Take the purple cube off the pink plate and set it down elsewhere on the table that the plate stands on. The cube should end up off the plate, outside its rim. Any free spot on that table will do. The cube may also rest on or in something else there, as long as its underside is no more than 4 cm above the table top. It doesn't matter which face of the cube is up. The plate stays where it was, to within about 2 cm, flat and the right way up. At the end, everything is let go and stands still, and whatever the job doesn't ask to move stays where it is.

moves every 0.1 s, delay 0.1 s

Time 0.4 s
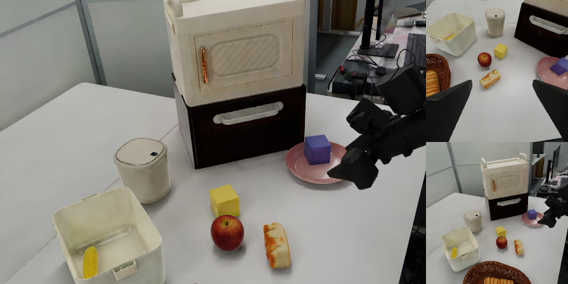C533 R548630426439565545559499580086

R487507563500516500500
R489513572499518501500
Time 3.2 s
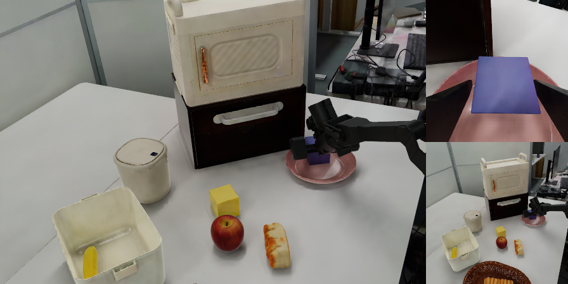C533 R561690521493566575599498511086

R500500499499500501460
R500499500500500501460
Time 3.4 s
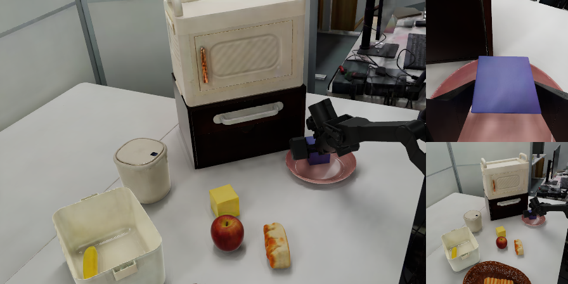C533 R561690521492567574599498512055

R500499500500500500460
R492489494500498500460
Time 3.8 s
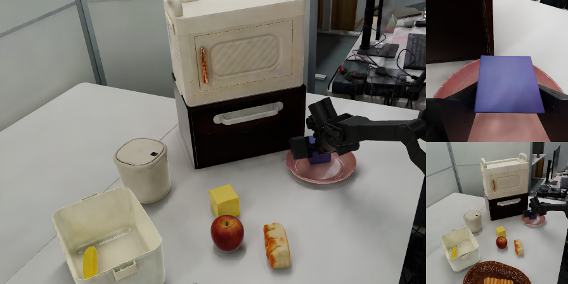C533 R559688520492567574599498513055

R470463478500490500490
R470464476500488500490
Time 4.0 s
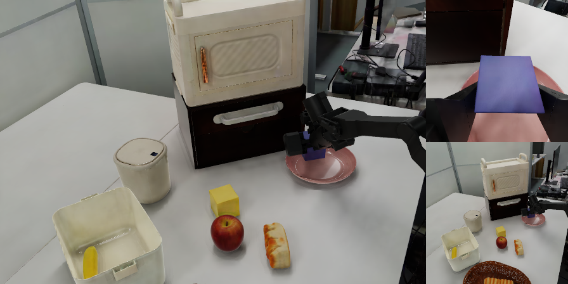C533 R554681516488566574598498518055

R469464476500487501490
R469466475500489501490
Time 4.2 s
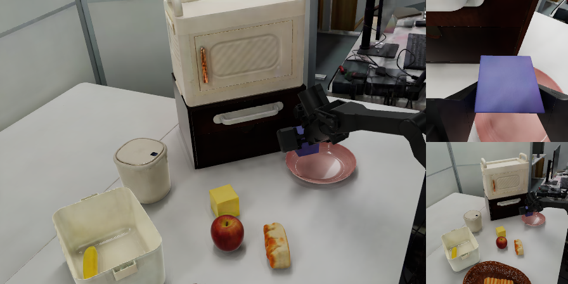C533 R547673512481566572596499526055

R468469475499490500490
R480481485500495500490
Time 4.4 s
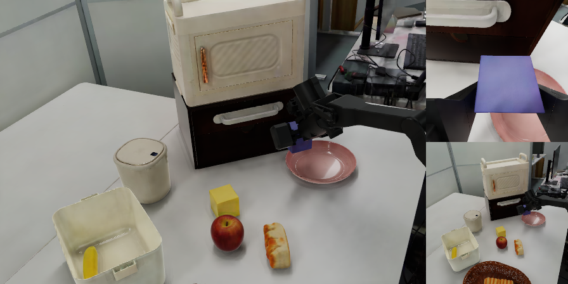C533 R539665506475566570594499535055

R494492495
hold
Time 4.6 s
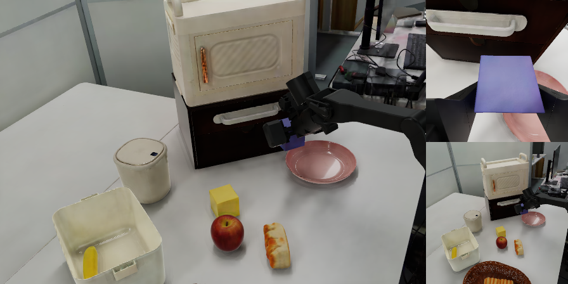C533 R537663504473566570593499537055

R502502500
hold
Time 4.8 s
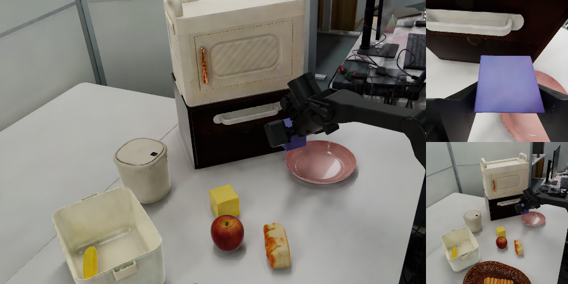C533 R538664504473566570593499536055

hold
hold
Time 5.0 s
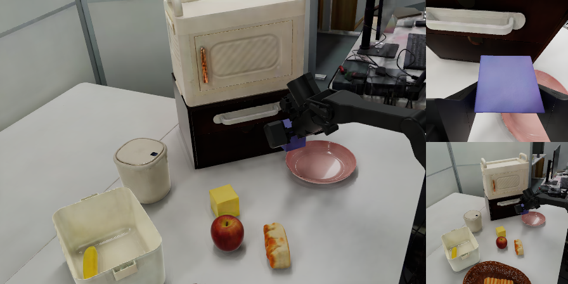C533 R537664504473567570593499537055

hold
R495507498
R481527491500498500490
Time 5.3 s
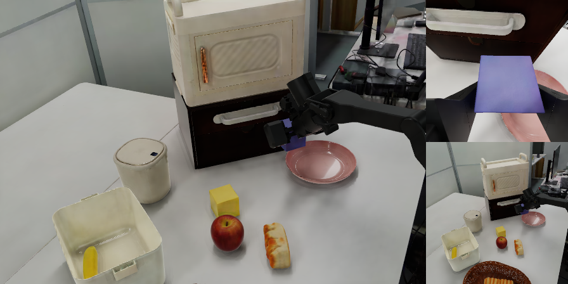C533 R537664504473566570593499537055

R469549482
R463563473499497499490
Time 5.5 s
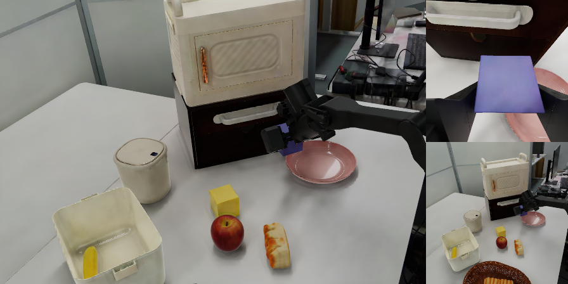C533 R533669502472566570593499538055

R469561472499497499490
R481539479
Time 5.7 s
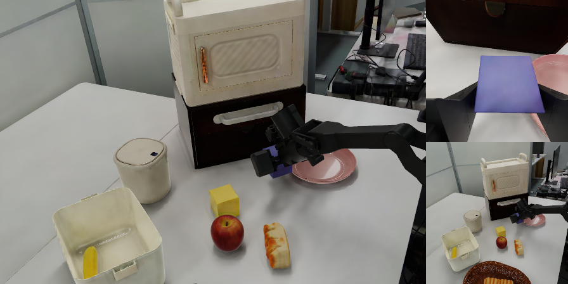C533 R524686494471567568591498541055

R494517491
R500503499
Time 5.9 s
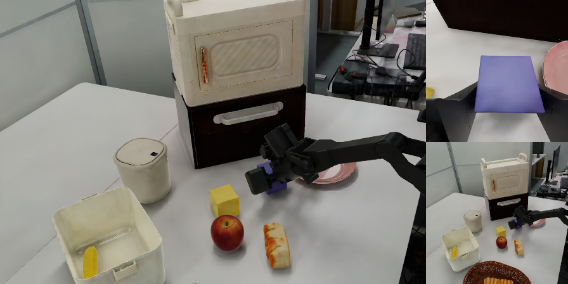C533 R523690491471567568591498541055

hold
hold
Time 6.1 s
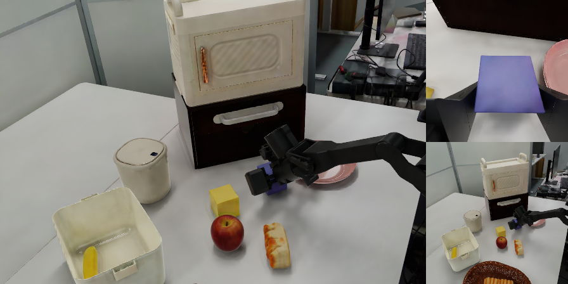C533 R523690491471567568591498541055

hold
hold
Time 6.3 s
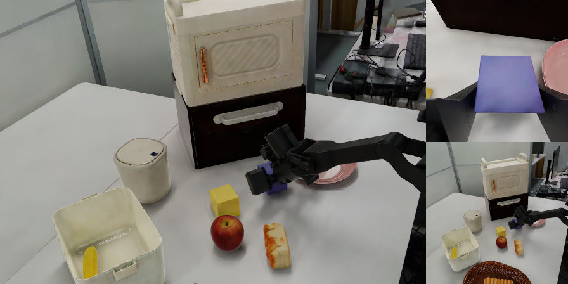C533 R523690492471567569591498541055

hold
R500502500
R500503500
R500505500
R500505500
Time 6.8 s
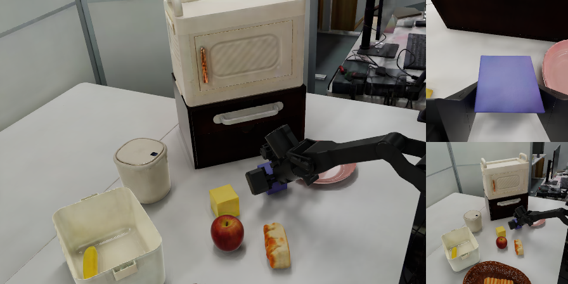C533 R523690492471566569591498541055

R500504499
R500504499
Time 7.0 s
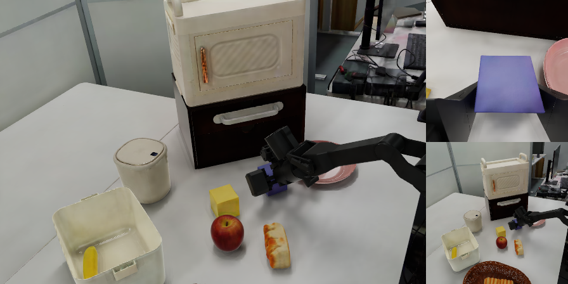C533 R523691492471567569591498541055

R500505500
R499506499
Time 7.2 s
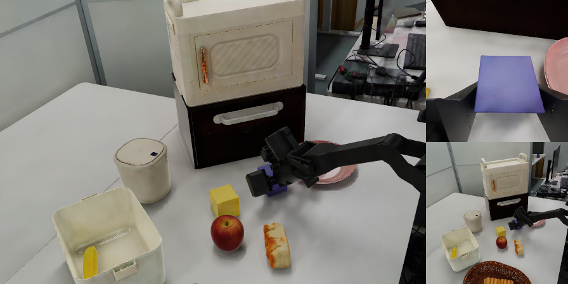C533 R523691492471566569591498541055

R499506499
R500500500
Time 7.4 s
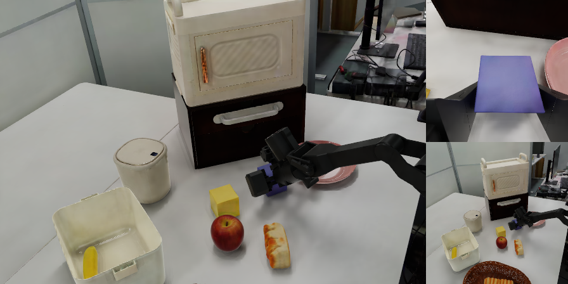C533 R523691492470566569591499541055

R500500500500500500490
hold
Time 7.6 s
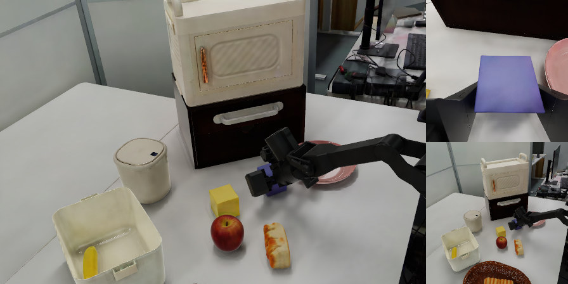C533 R523691492470566569591499540055

R500503499
R501502499499500500533
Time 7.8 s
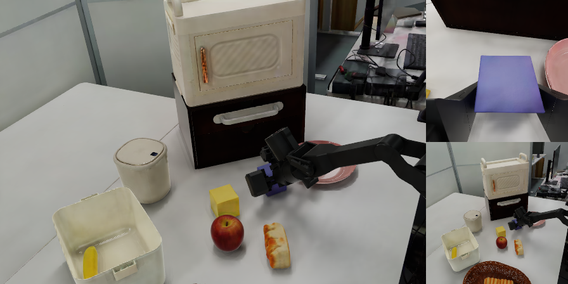C533 R523691492470566569591499540055

R500501499500500500533
R502487496500500500531
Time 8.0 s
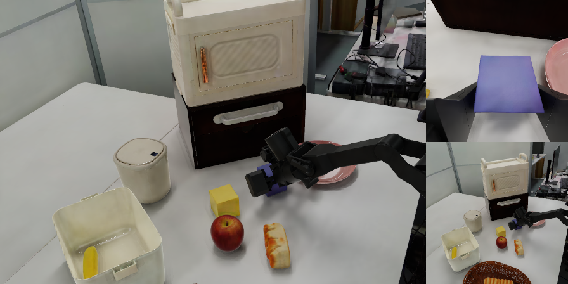C533 R523691492470566569591499540066

R504474491500500500510
R506459485
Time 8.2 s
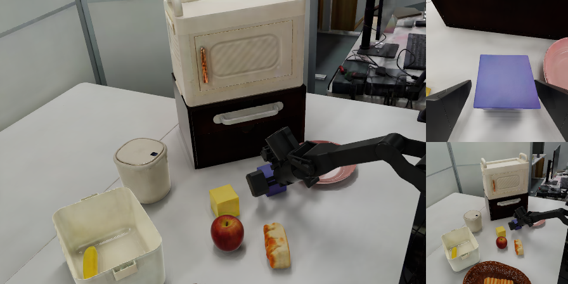C533 R524689491471566569591498541088

R508454480
R505472485
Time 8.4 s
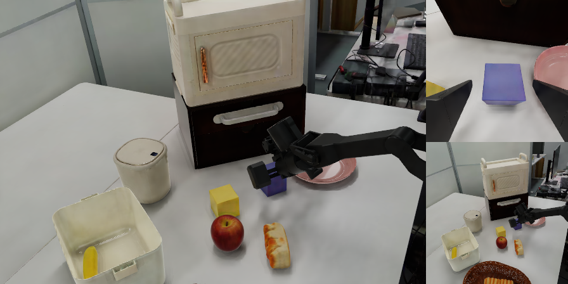C533 R525680488470566569591498541086

R501489495
hold
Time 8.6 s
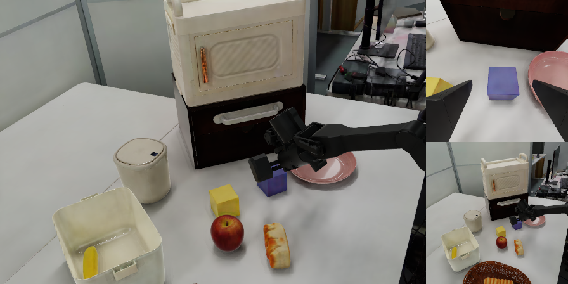C533 R525674485470565569591499541086

hold
hold
